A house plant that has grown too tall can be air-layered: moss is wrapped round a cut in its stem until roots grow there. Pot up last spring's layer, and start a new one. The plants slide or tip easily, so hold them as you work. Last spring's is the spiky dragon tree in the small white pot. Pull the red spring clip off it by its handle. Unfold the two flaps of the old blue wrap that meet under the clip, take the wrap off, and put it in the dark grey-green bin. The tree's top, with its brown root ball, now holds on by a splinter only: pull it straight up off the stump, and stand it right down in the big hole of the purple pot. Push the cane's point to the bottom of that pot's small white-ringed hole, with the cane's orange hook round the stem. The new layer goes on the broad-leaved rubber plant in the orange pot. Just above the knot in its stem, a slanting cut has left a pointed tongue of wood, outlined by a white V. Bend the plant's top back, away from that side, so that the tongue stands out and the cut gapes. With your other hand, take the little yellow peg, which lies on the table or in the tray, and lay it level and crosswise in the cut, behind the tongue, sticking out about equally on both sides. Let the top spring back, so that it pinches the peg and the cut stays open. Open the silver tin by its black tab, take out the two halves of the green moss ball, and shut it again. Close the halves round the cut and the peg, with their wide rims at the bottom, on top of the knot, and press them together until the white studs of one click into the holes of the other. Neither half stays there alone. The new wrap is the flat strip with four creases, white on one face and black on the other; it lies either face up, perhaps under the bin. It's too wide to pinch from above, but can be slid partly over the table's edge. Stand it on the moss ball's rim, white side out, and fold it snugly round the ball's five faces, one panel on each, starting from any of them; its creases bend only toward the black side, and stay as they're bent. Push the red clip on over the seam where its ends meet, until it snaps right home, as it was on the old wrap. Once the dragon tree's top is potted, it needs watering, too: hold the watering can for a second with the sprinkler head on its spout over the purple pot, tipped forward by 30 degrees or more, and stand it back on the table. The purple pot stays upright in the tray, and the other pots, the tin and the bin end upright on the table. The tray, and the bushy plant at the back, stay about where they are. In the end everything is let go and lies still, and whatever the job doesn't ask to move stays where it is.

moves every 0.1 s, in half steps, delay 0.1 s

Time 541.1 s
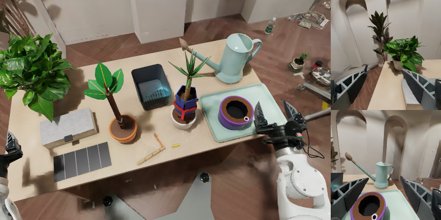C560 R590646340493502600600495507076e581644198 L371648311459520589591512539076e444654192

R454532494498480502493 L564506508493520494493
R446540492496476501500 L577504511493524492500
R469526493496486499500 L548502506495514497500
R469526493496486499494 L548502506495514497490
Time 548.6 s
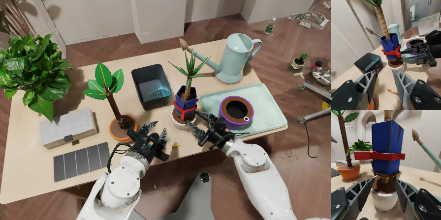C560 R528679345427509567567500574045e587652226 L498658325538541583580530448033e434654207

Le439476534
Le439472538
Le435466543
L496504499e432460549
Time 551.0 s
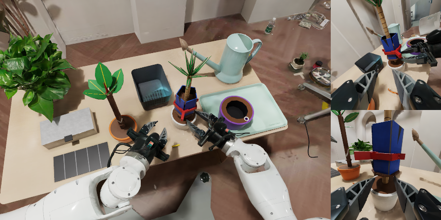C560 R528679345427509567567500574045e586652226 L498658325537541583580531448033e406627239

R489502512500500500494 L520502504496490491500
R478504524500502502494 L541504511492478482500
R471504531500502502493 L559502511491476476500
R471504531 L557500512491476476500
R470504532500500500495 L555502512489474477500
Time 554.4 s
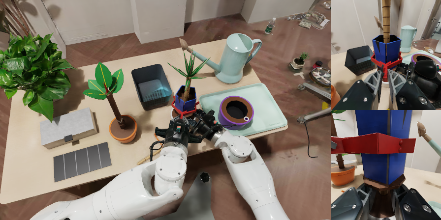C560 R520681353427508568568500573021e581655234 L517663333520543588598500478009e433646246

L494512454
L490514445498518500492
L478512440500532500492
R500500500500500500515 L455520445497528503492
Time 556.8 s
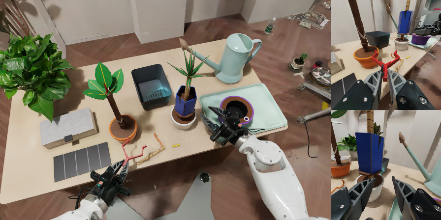C560 R544673349435516575574491566039e592648223 L466685300537543583591500459010e392609209

R548486533501512484500 L460546487498486502491
R560474544504514480500 L452560484496486501491
R535478528505508489500 L472540486496492499491
R534480534505508489486 L489538495
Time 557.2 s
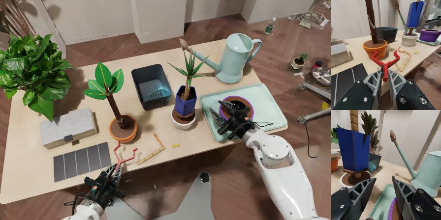C560 R553671355443521580578483560039e595647226 L458692299529543585594501467010e393611209

R541482546503512484486 L501538504
R553474557506514483492 L501546506498498500491
R533480536505508489500 L500532500
R533482538503508488500 L501524494
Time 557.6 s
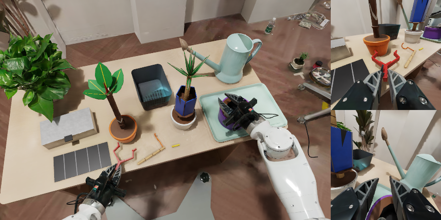C560 R561668363452525584580475554026e597647230 L458698301529543586595500468010e394615211

R543484548503510484500 L501522494
R551476558504512482500 L503524495
R531484537503508488500 L503518495
R529482537505508489500 L504512493496500501521
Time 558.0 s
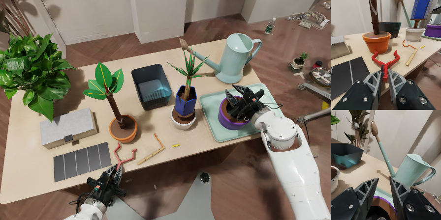C560 R569665371460528587581466548026e598646237 L458700301528543586595500469010e395617211

R541486546503512486500 L504508493496500501521
R551478558504514482500 L504506493498500500517
R531482537503508488500 L501506494
R531482537503506488500 L501506494
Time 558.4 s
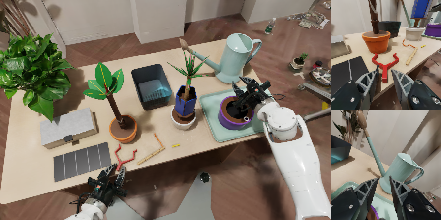C560 R576662380470530590581458541026e599645243 L458701301528543586595501469029e395617211

R541484548501510484500 L501506494
R551476558502514482500 L501504494
R530478539503508488500 L501502496
R531480537505508489500 L499486494
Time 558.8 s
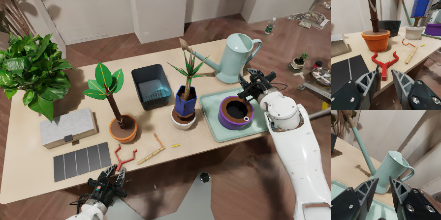C560 R584660388479532592579451535026e600643250 L458702300528544585595500469029e395617211

R541484548503510484500 L496470489
R549478558502512482500 L493464486
R533478538503508488500 L494476490
R533478538504508491500 L496476491
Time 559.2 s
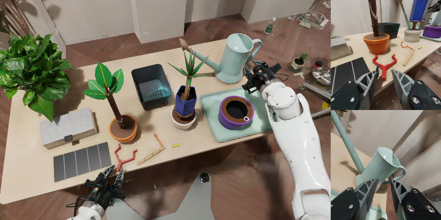C560 R592657397488532594576443529026e599640258 L458696298529544585595500468029e393613209

R543484546503512486500 L494470489
R551476558502514482500 L493464486
R532478540503508488500 L493476492
R528480541504506491500 L497490497
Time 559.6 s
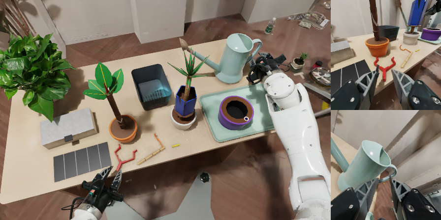C560 R599655405498532595573436523026e598637266 L457691296529544585595500468029e392609208

R531490546503508488500
R529488547502508490500
R519488537501506494500 L496500501
R512494531 L496500501
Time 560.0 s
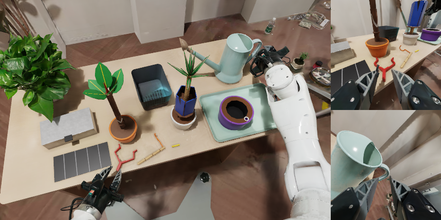C560 R605654413505532595569431520026e595634273 L457690296529544585595500468029e392608207

R504500529
R501502525
R500500520
R500500518
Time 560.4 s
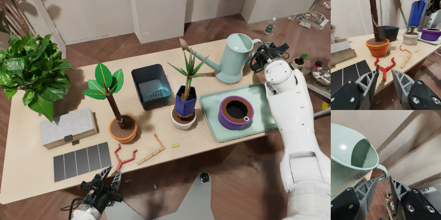C560 R606655417506532595569431519026e593632278 L457690296528544585595500468029e392608207

R499500516
R499500516
R501500516
R499500512
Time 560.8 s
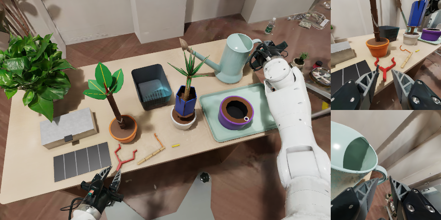C560 R606656420506532595569431519026e591631281 L457690296528544585595500468029e392608207

R499498506
R497498503
hold
hold
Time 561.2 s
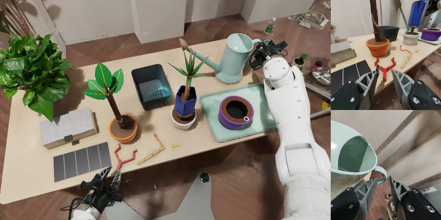C560 R606656421506532595569431519026e590630283 L457690296528544585595500468029e392608207

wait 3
R503500513504498493500
R505502524505496489500
R504504519503498495500
R502500517
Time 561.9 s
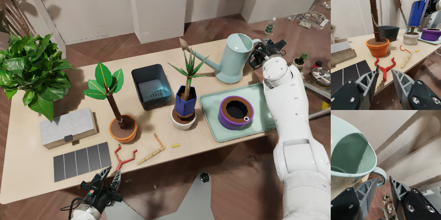C560 R607656424505529596565427518026e588628285 L457690296528544585595500468029e392608207

R502504517
R501502516
R501502515
R501502515
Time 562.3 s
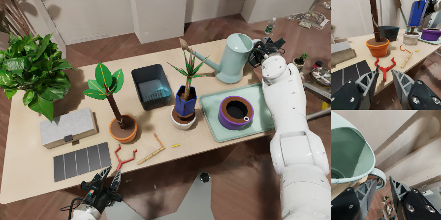C560 R607657427505528596565427518026e585624290 L457690296528544585595500468029e392608207

R501502515
R499500512
R500498508500500500473
R499498504500500500473
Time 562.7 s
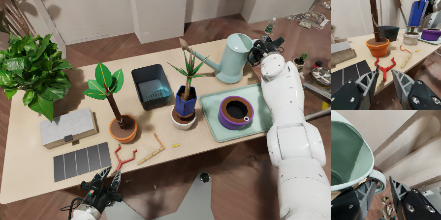C560 R607658429505529596565427519014e583621293 L457690296528544585595500468029e392608207

R502498500500500500486
R502496500500500500486
R502496500500500500486
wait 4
R507498487500512500490
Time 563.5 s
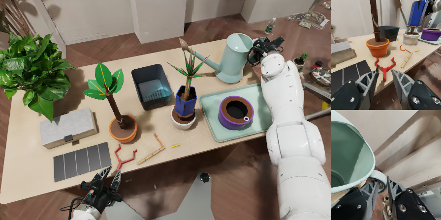C560 R607658429505529596565427519014e583622292 L457690296528544585595500468029e392608207

R511498476500522500490
R507502469502524498490
R505508466502526498490
R498508479500514500490
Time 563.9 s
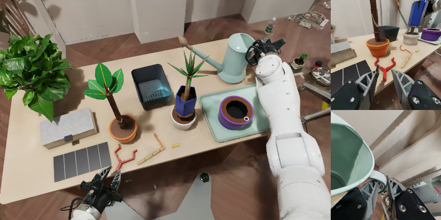C560 R610656424523528593567426506014e584628287 L457690296528544585595500468029e392608207

R494508482500512502490
R498510479498516502490
R496510479500516500490
R494510489500508500490
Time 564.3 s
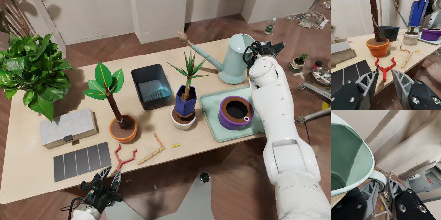C560 R611656421532528590567426499014e583632285 L457690296528544585595500468029e392608207

R494510489500506502490
R495510485498510502490
R496510483498512502490
R495508485500512500490
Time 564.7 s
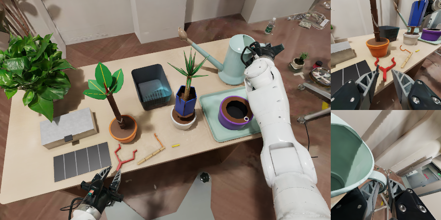C560 R611656418538528588567426494013e582634284 L457690296528544585595500468029e392608207

R496508489500508500490
R495508495
R497508497
R496508499
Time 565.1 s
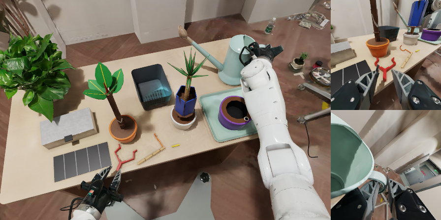C560 R611656417542528587567426492013e581635283 L457690296528544585595500468029e392608207

R496508499
R496508499
R496508499
R496508499
R496508499
R496506499
R496506499
R496506499
R498506500
R498506500
R496506499
R496506499
R496506499498500502515
R496506499498500502515
R496504499500498500512
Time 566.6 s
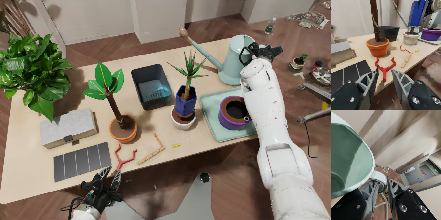C560 R610658417541529586567426492026e580635283 L457690296528544585595500468029e392608207

R502496500
R504496499
R504496501
R504496501
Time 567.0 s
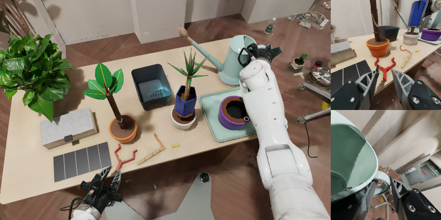C560 R610658417541529587567426492027e580635283 L457690296528544585595500468029e392608207

R506500501503500515500
R510504502504498529500
R512506501505498534500
R513506499505498534500
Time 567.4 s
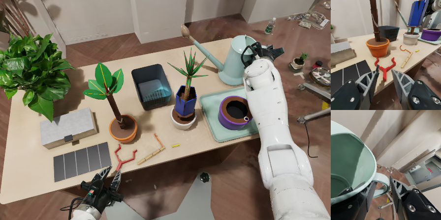C560 R611658417535533588579439492028e581635283 L457690296528544585595500468029e392608207

R513508499505498534500
R515508499505498534500
R516512499503498533500
R516512499503500533500
